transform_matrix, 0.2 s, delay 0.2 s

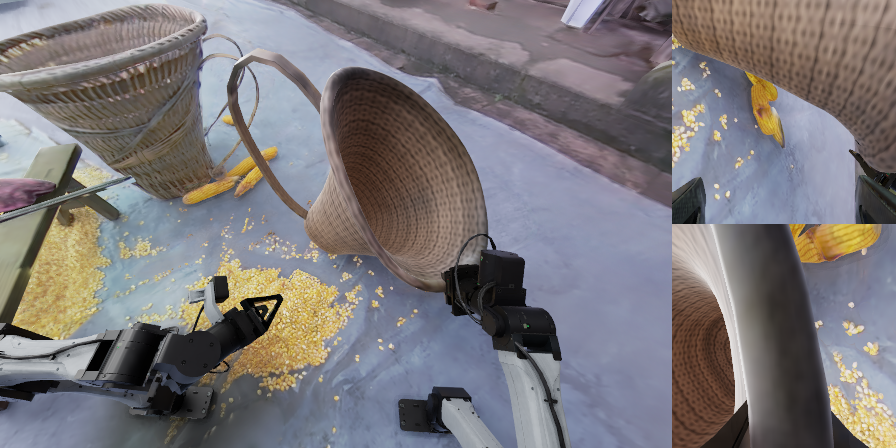R 247 -327 310, 70 13 -70, -68 -15 -71, 24. L 133 66 365, 76 -55 -34, -2 -55 84, 69. Camera -86 -66 900, 63 1 -77, 5 -100 2
right matrix: 0.192 -0.685 0.703 0.247 -0.981 -0.146 0.125 -0.327 0.017 -0.714 -0.700 0.310; gripper: 0.024
left matrix: 0.649 -0.022 0.761 0.133 0.629 -0.547 -0.553 0.066 0.428 0.837 -0.341 0.365; gripper: 0.069

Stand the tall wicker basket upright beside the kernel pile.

right matrix: 0.180 -0.632 0.754 0.270 -0.973 -0.227 0.042 -0.321 0.144 -0.741 -0.656 0.369; gripper: 0.000
left matrix: 0.642 -0.020 0.766 0.134 0.638 -0.540 -0.549 0.067 0.424 0.842 -0.334 0.367; gripper: 0.070
